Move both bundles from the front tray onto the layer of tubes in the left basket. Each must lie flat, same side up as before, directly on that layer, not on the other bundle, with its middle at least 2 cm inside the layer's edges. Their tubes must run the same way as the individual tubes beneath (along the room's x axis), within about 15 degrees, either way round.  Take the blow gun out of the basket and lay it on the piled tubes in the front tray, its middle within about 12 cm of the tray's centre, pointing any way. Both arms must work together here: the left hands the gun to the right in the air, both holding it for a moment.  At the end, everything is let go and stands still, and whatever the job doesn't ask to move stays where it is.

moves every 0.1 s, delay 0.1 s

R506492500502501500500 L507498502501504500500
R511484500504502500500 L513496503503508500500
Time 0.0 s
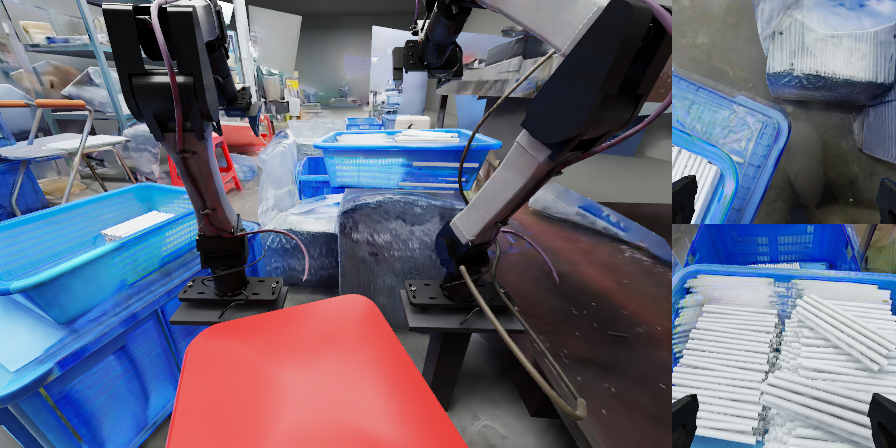C527 R547499425500555583600500500089 L438527427501587549600501497090

R519472500508502500500 L523493506504514499500
R524461500510503500500 L530490507506519499500
R518468500509501500500 L525491505505516498500
R516466499509500499500 L527488506506518498500
R517467500509500499500 L530486507507519498500
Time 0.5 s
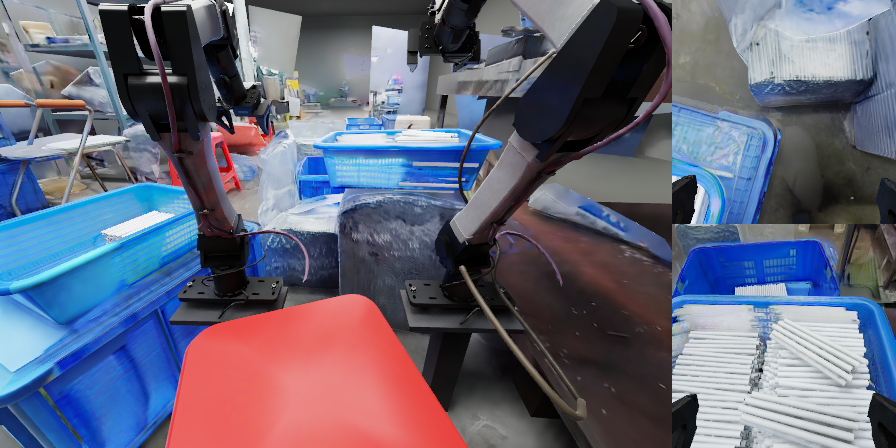C527 R556490425505548588600501494089 L445526429509586550598500482090

R516468500509500499500 L529486507507518498500
R515467500509500499500 L533485508508520497500
R514467501509499498500 L536485509509523497500
R514467502509500498500 L543484510510526496500
R512472501508499498500 L546483510510528496500
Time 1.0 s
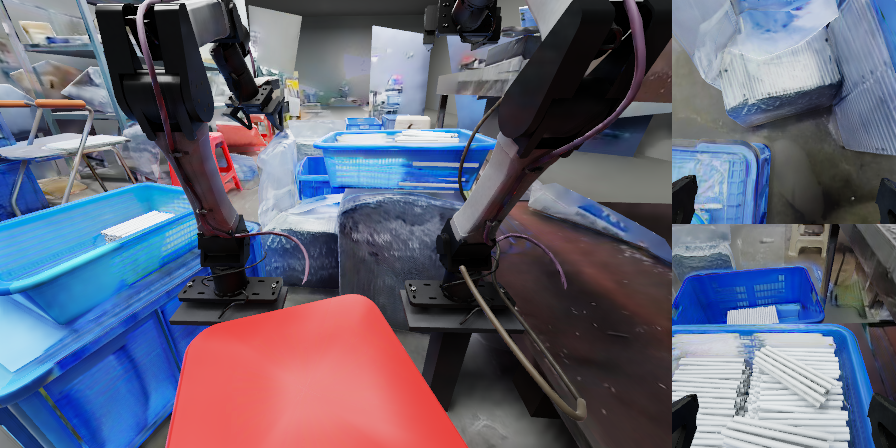C527 R564479425509539591599501490089 L456523431522582552592500460090

R507478501507498498500 L547483510510528495500
R505481501506498499500 L548483510510528495500
R501484501505498499500 L549484508510528494500
R500485502505499499500 L550484507510528494500
R500488501504499499500 L551484506510528493500
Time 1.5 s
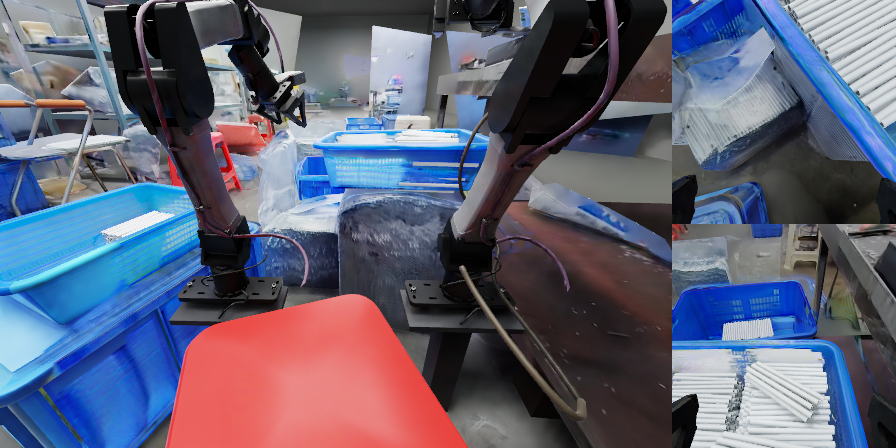C527 R567474425510535593599500489089 L475521434544576547572501430090

R500490501503499499500 L552484506510529493500
R500490501503499499500 L553485505510528493500
R500491500503499499500 L553486504509528493500
R500493500 L539487502507521494500
R501493500 L539488501507521493500
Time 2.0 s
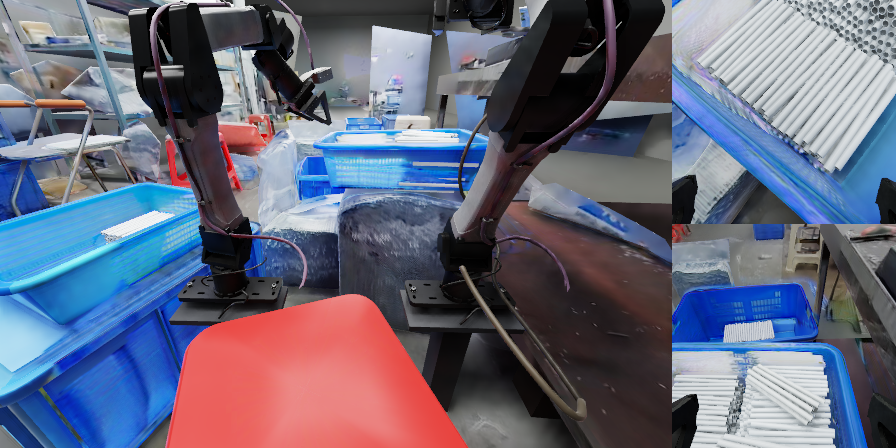C527 R567473426509535593600500490089 L493519436562571535546503411090

R501493500 L542489500507522493500
R501493500 L538489499506519493500
R500493500 L540491499505520493500
R500493500 L542491498505521493500
R500493500 L539491498505519493500
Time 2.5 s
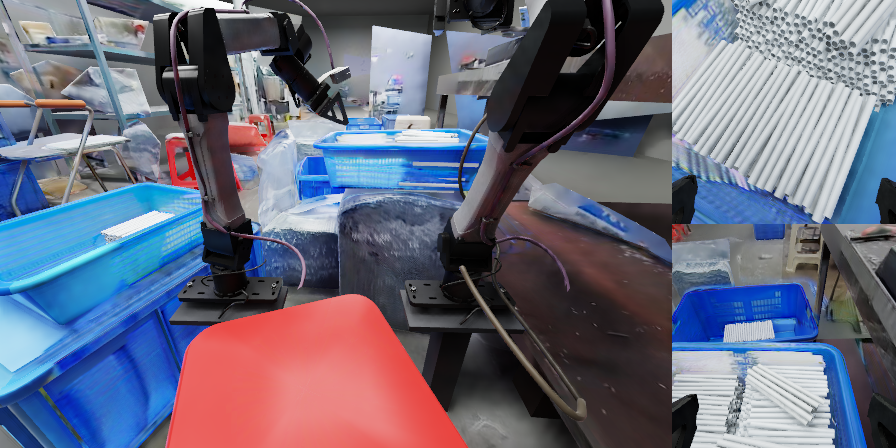C527 R567473426509535593600500490089 L506519437571566523527505404090

R500493500 L542493496504521493500
R500493500 L543495495504521493500
R500493500 L540493495503520493500
R500493500 L541497493502520493500
R500495500 L542498493502521493500
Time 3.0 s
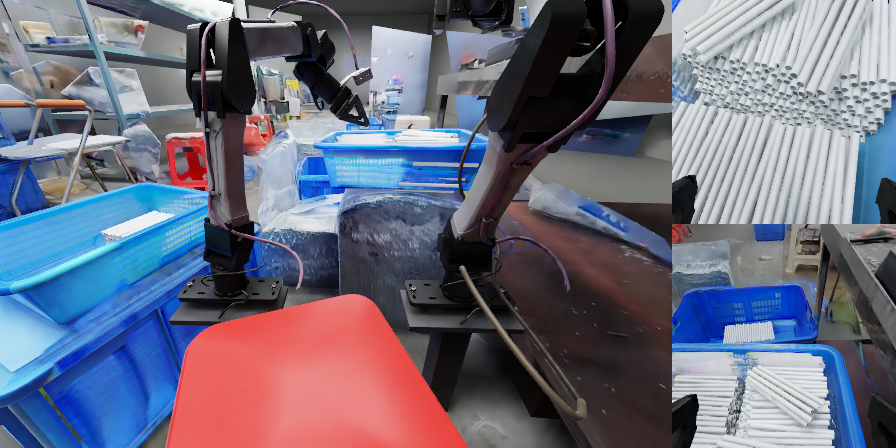C527 R567472426509533594600500490089 L521520438578562509505508400090

R500497500 L540498492502520494500
L538500490501519494500
L532501489499517495500
L528500489499516495500
L520499490498512496500
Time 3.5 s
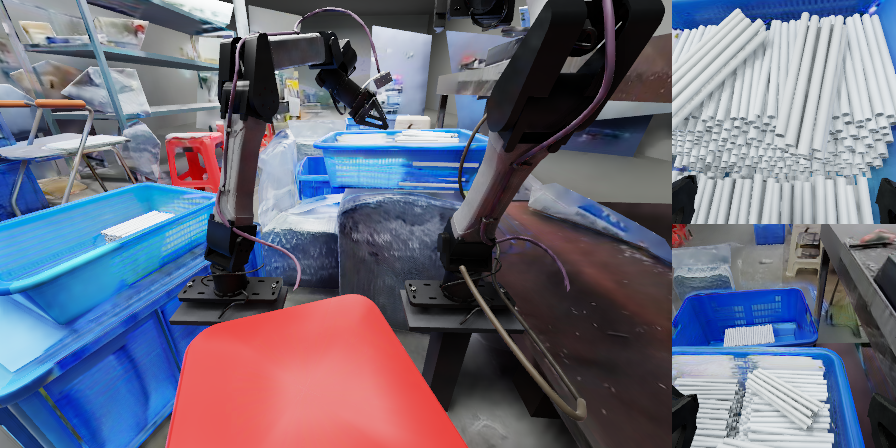C527 R567472426509533594600500490089 L535521438581559497487512401090

L516500489497511496500
L514500488497510497500
L515499489497509497500
L514500489497509497500
L510500489497507498500
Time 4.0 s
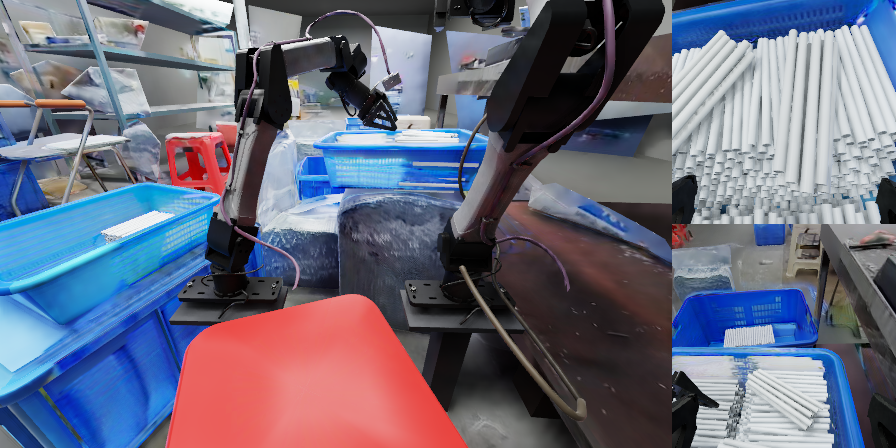C527 R567471425509532594600500490089 L541522437581557489478513403090

L509500490497507498500
L510500491497507498500
L511500491497507497500
L510501491496507498500
L507501490496506498500
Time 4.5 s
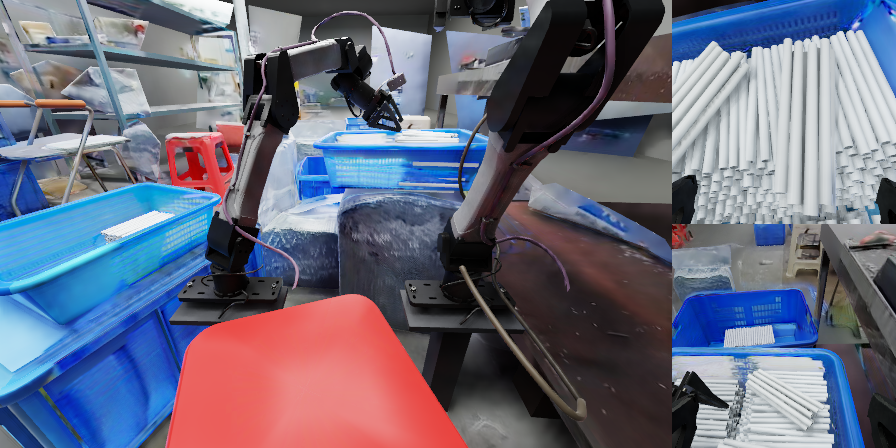C527 R567471425509532594600500490089 L544523437581556486474513404090

L506499491496505498500
L504500490496504498500
L503500491496504498500
L503500491496504498500
L503500491497504498500
L503500492497504498500
L503500492497504498500
L503500492496504498500
L503500492496503498500
L503500492496503499500
L503500492496503499500
L503500492497503499500
L503500492497503499500
L509507491495504501500
L516515489494504502500
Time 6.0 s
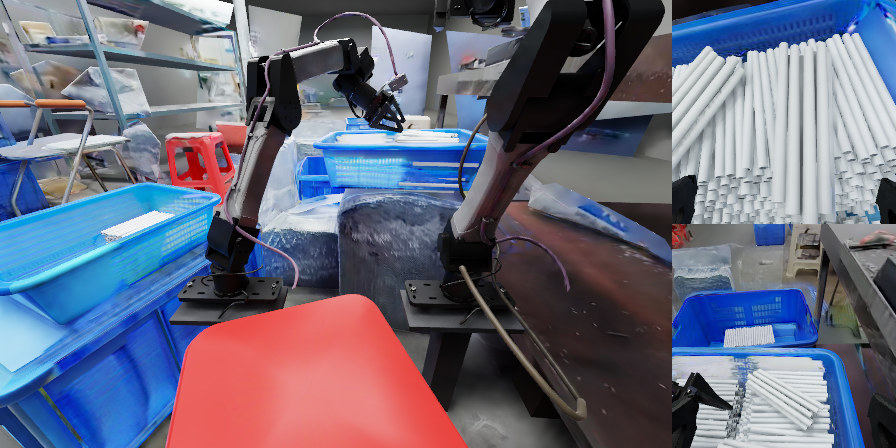C527 R567471426509532594600500490089 L545523436581556484472513405090

L524526487492504505500
L527535486490504508500
L521530491492502507500
L515526494493501507500
L509521494494500506500
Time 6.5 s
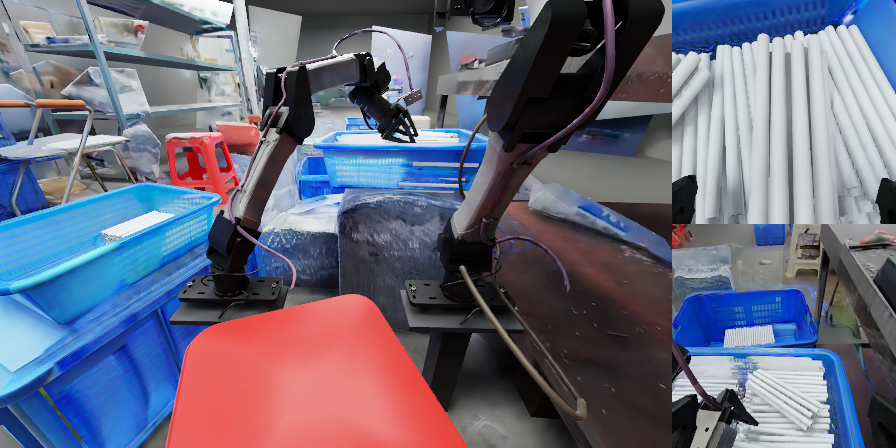C527 R567471426509532594600500490089 L554533433576560476467505406090

L507516495495500505500
L506515494495500505500
L504511495495500503460
L502507496496500503460
L501506496497500502460
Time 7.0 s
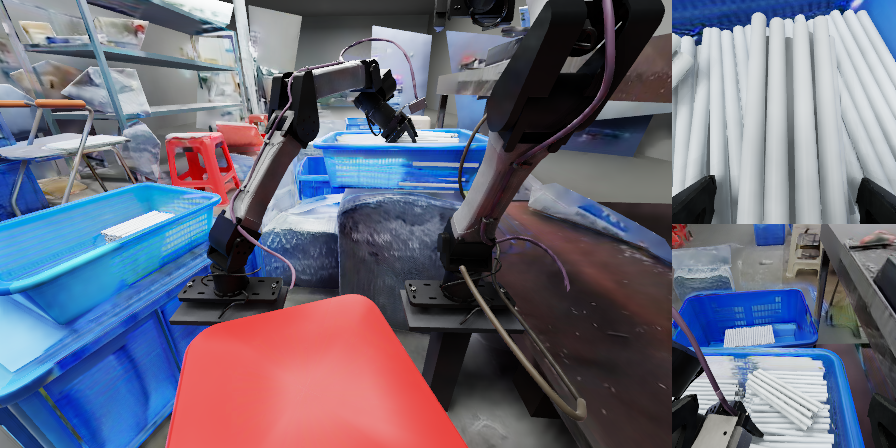C527 R567471426509532594600500490089 L556536432575562475467502405051

L501506496497501502460
L501506496496501502460
L501506496496501502460
L501506496497501502460
L500506495497501502490
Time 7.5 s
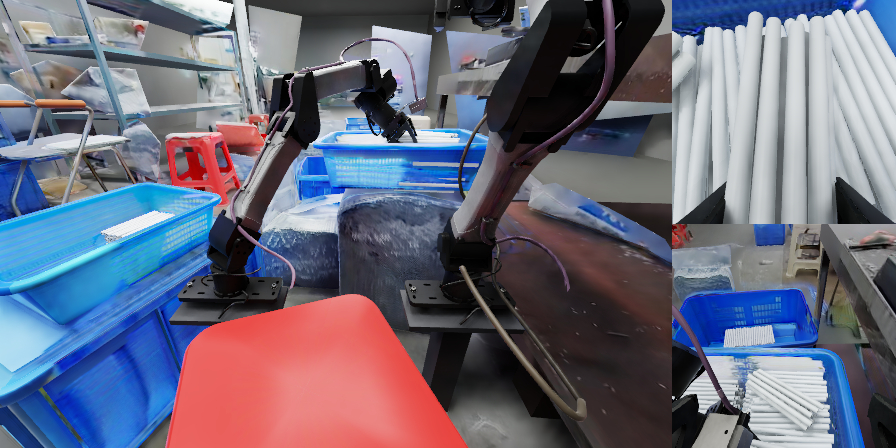C527 R567471426509532594600500490089 L556536433575562476468502405044

L495499495498501500490
L489491495499501499490
L481480494500501496490
L474468492502501494490
L466455493504501491490
L465443493507502487490
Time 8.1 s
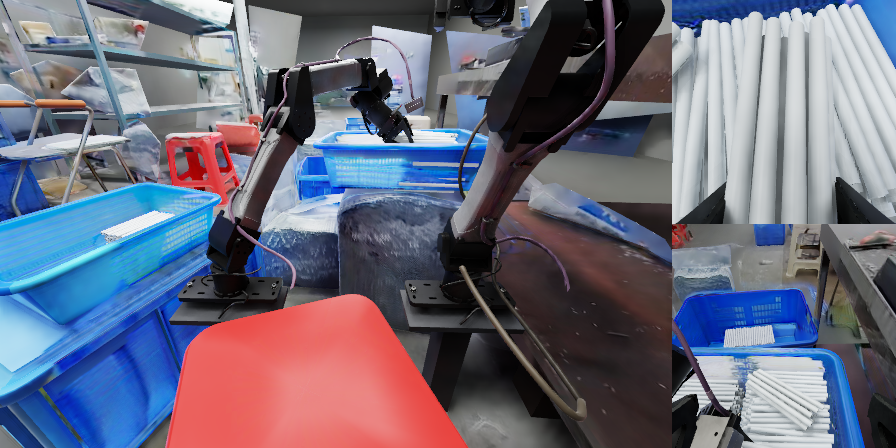C527 R567471426509532594600500490089 L550534433575562478469503405044

L471446490506503487490
L478455486504504489490
L486470486501505492490
L490480487499505494490
L493485489498504495490
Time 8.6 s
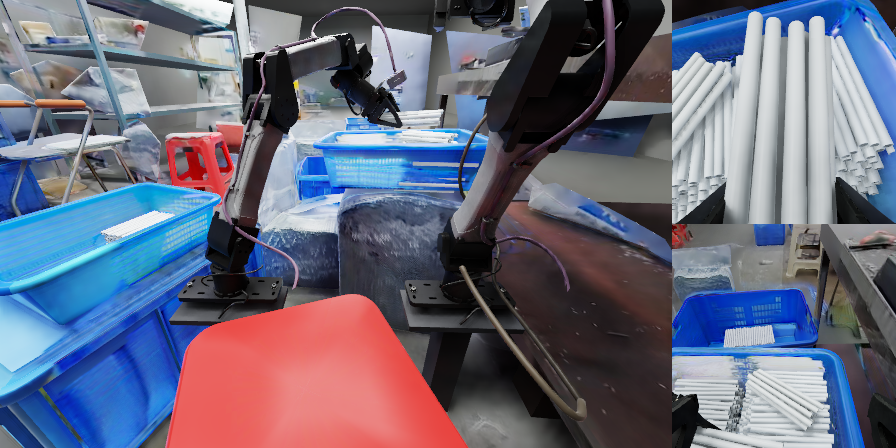C527 R567471426509532594600500490089 L543521433581556482470514406044

L495485489498503496490
L496485489498503496490
L496485489498503496490
L496485490499503496490
L497484490499503495490
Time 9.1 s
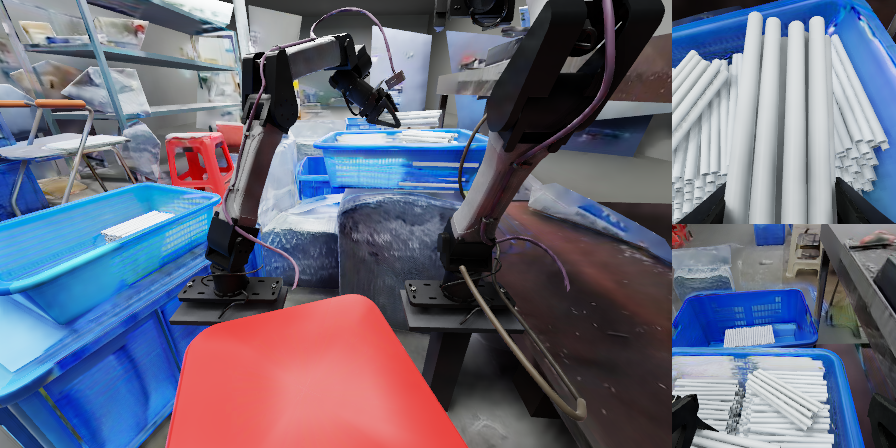C527 R567471426509532594600500490089 L542521433581556481469513406044

L497484491499503495490
L497484491499503495490
L497484491499503495490
L497484491499502495490
L497484491499502495490
L497486492500502496490
L497487493500502497490
L497488493500502497490
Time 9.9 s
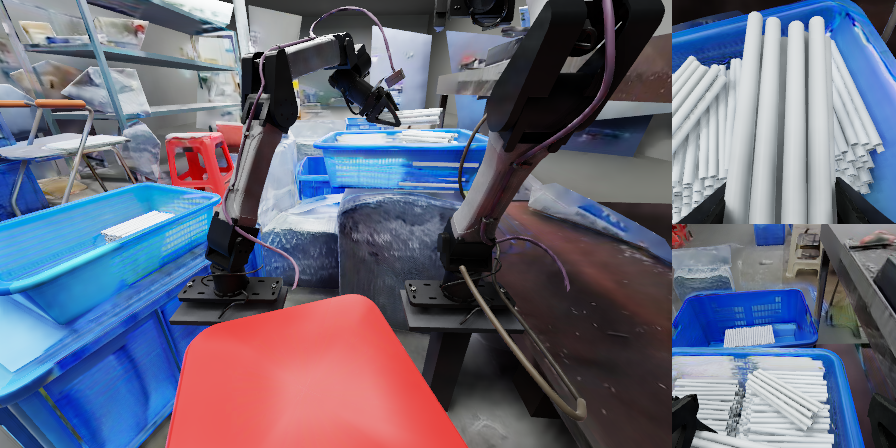C527 R567471426509532594600500490089 L542520432581555480469513406043

L497488493500502497490
L497488494500501497490
L497488494500501497490
L497488494500501497490
L497488494500501497490
L497488494500501497490
L497489494499501497490
L498492496
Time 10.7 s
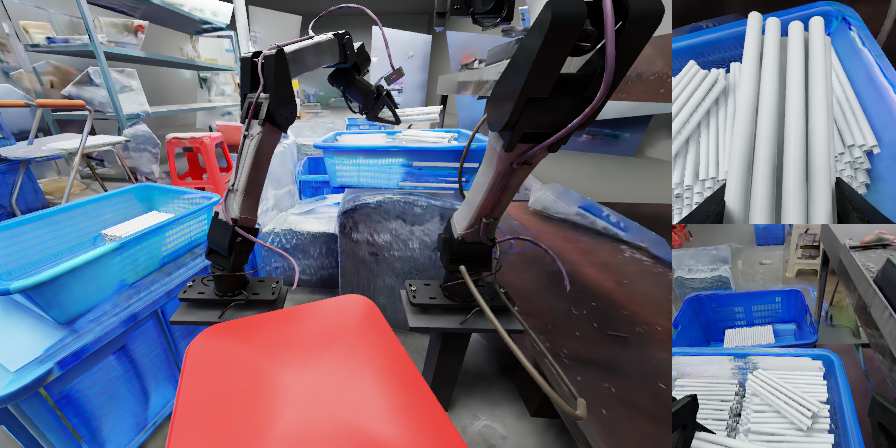C527 R567471426509532594600500490089 L541518431582554480468514406043

L499497497
hold
hold
hold
L488501502500498500490
L476500504501497499490
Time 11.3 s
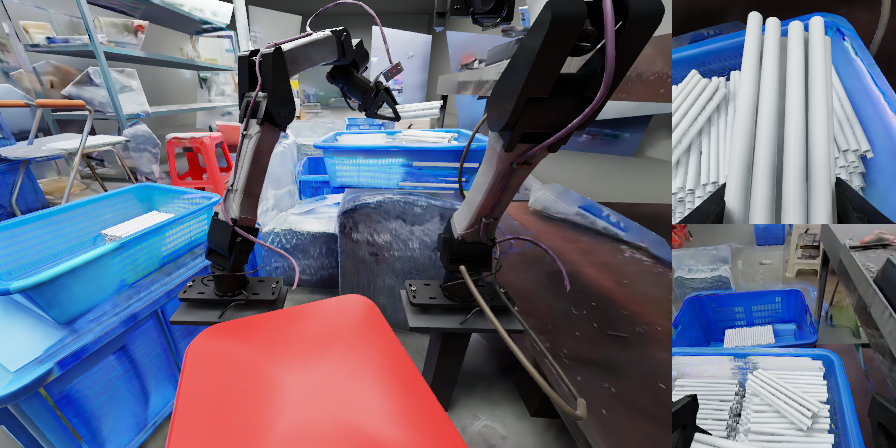C527 R567471426509532594600500490089 L541517431583552480468514406043

L464498507502494499490
L460494509504493497490
L465494508505495497490
L466496507505495497490
L465498508504495498490
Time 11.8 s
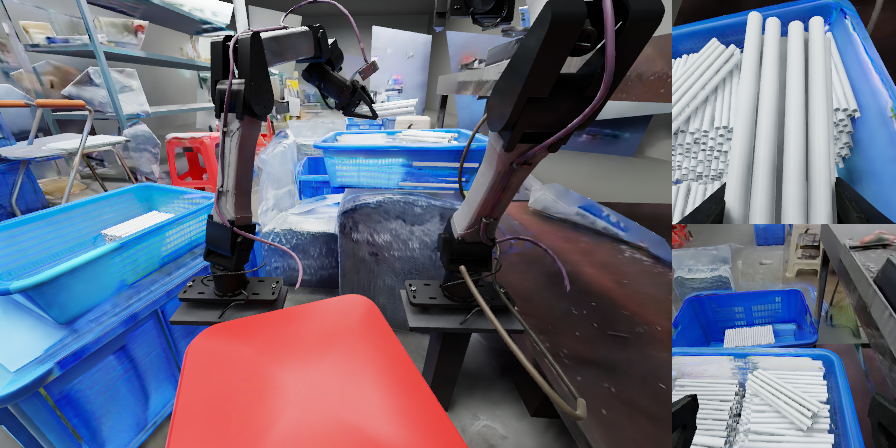C527 R567471426509532594600500490089 L524515434585552489479516404043

L462501508503494498490
L460500508504493498490
L460500506503493499490
L461500505503493499490
L461501505503492499490
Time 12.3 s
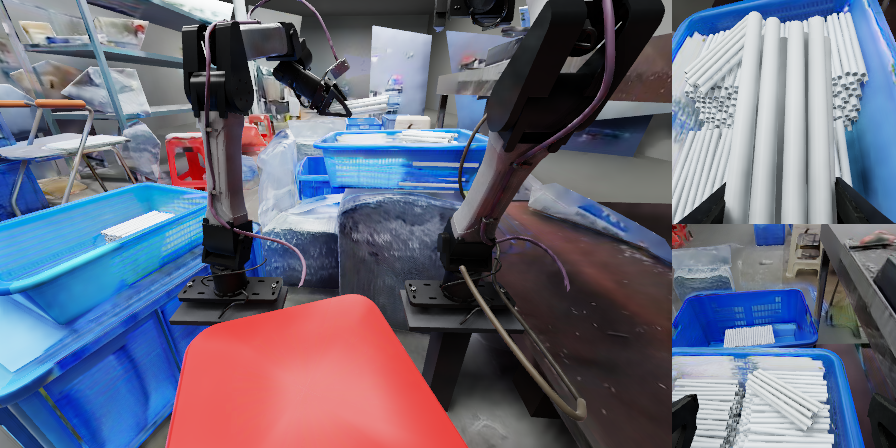C527 R567471426509532594600500490089 L507514437587550503492520402043

L459504503501492499490
L460505503501492499490
L460504502501492500490
L460506500501491500490
L460507499500491500490
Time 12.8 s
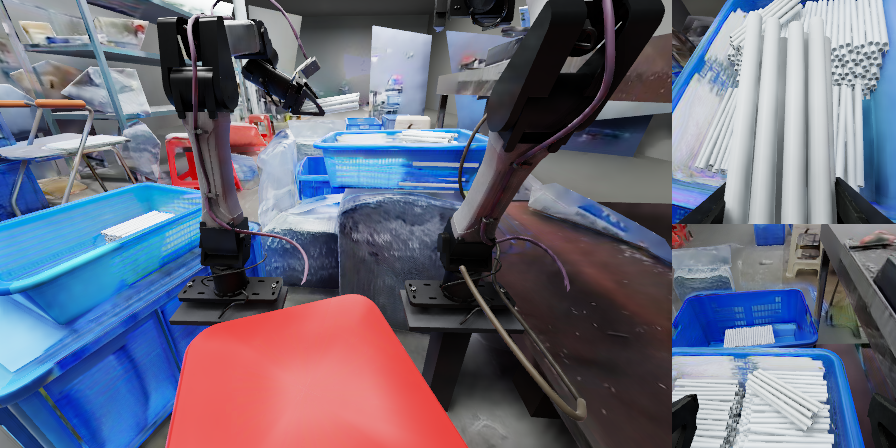C527 R567471426509532594600500490089 L488514440585549518507524403043

R500503504499498500500 L460508498500491500490
R499506508499497499500 L460508498500491500490
R498509511498495498500 L461510497499491499490
R496513516497492497500 L461511495499490499490
R495517520496490496500 L461512494499490499490
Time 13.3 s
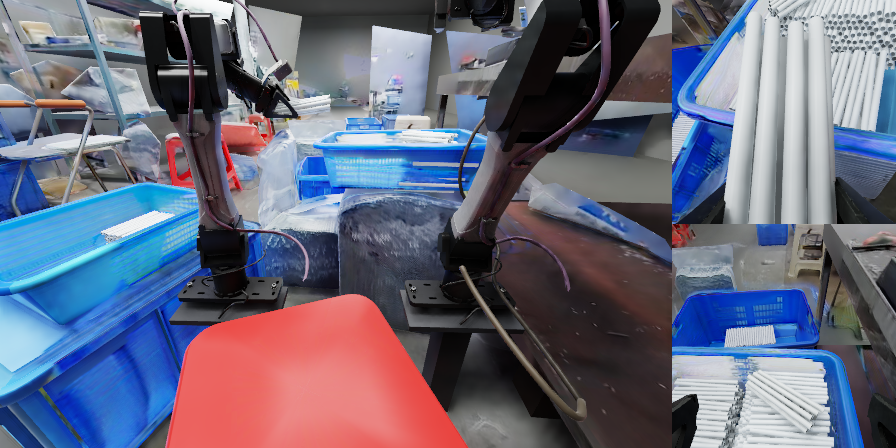C527 R568472427507532594600499493089 L472515440581549532522526406043

R494519522495489496500 L461512494499490500490
R493521523495487495500 L461512493499490500490
R493520522495486495500 L462514492498490500490
R493521521495486494500 L463516490498490499490
R492522521495486494500 L464517489498490499490
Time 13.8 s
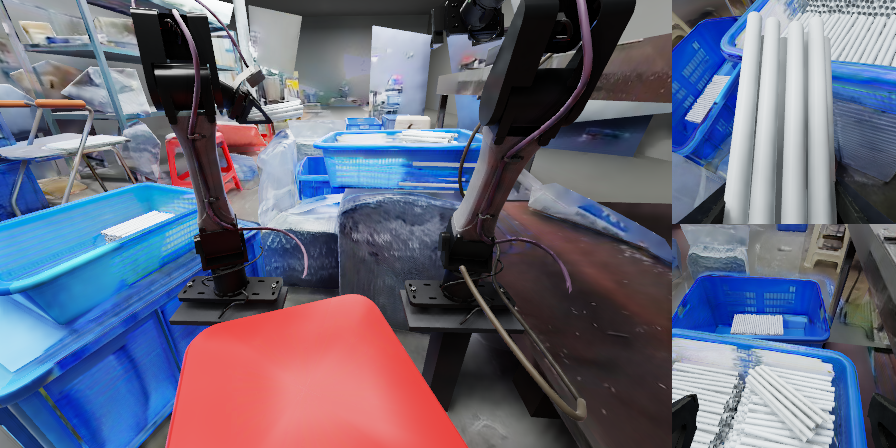C527 R567479435497539592600493506089 L451519438572549548540528413043

R492523521494486494500 L464518487498489499490
R493524520494487495500 L465517487498489499490
R494524520494487495500 L466518485497489499490
R495524518494487494500 L467520485497489498490
R495525517494487494500 L468522484496489498490
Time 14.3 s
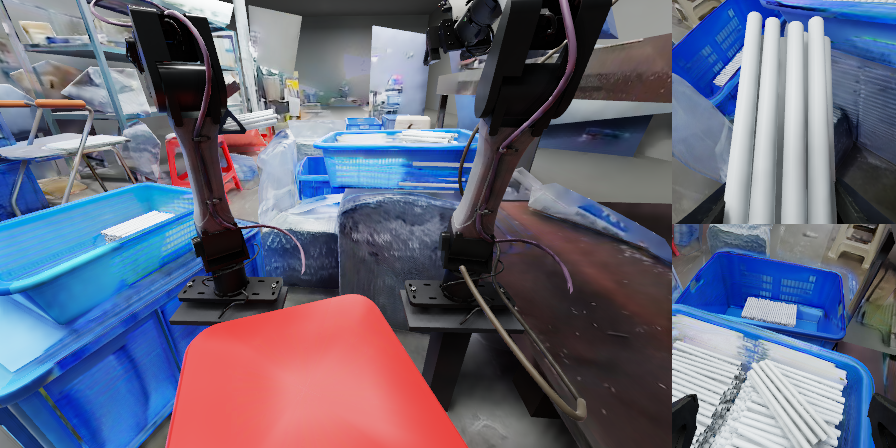C527 R566486443487545588597487521089 L435524433561550561556528422043

R495526517493487494500 L469524482496489498490
R495527515493487495500 L469524481496489498490
R496527514492487495500 L470524480496489499490
R496527511492487495500 L471525479496489499490
R495527510491487495500 L472527478496489499490
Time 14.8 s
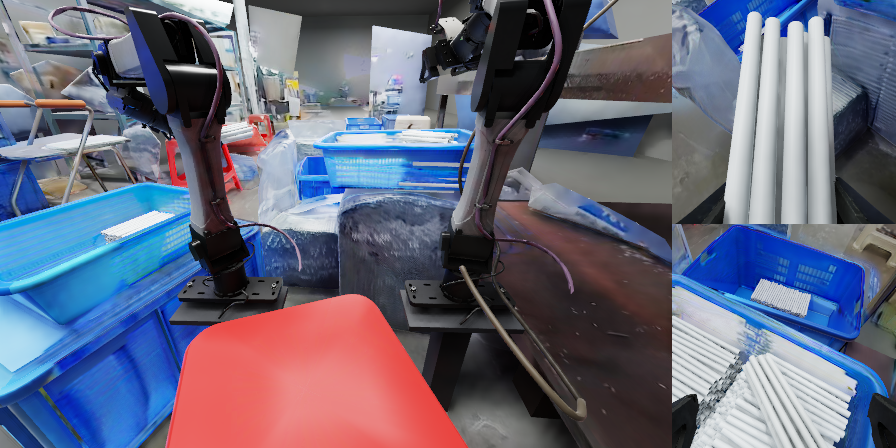C527 R566496451479553582592482535089 L420532426550551570570525433043

R495526508491488495500 L472528478496489499490
R495526507491488495500 L470529478496488499490
R496528505490488496500 L470529478495488499490
R497529504489488496500 L470530478495488499490
R497530504489488496500 L469531478494488499490
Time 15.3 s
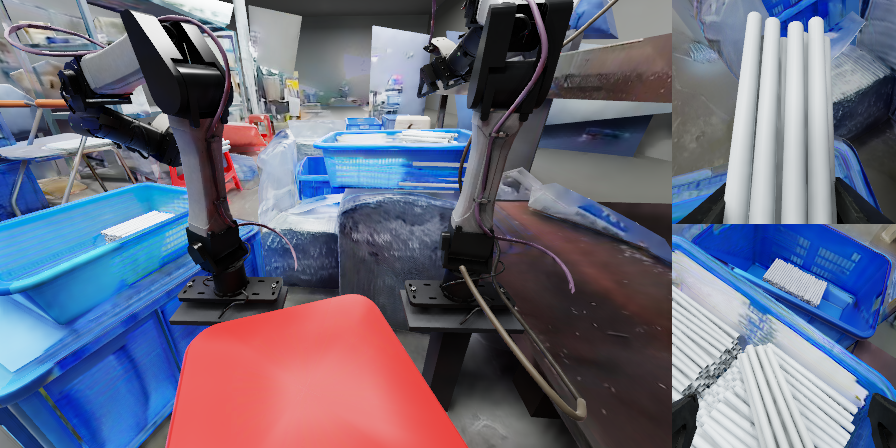C527 R567504456473562574585479548089 L408540417535551578582523448043

R497531503489488496500 L469533478494488498490
R497531502488488497500 L468534478493488497490
R497529500489489497500 L469538479493488496490
R497527499489490498500 L470541479493489495490
R497527497489491498500 L471541479493489494490
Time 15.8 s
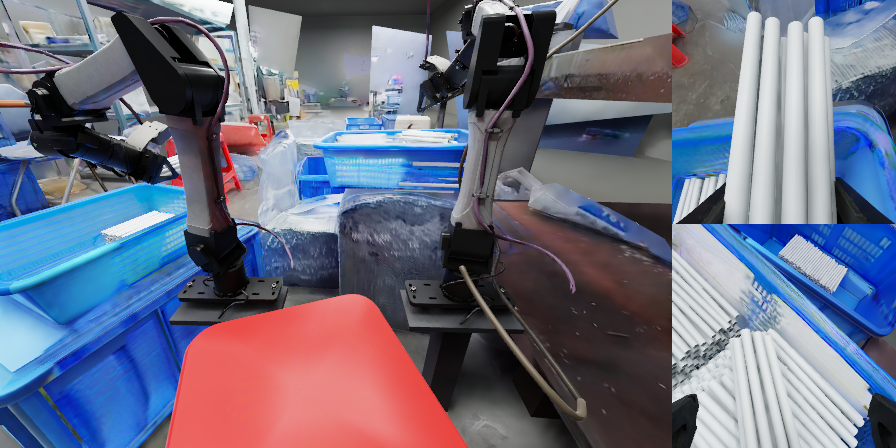C527 R567514461470570564577478560089 L395549409520553582590523463043

R497522496490492499500 L475546482492493492490
R497520496491493500500 L480550485491496491490
R496518495491494500500 L485553487491499490490
R496516494492495501500 L492553489491502490490
R496515494492496501500 L497549491491504491490
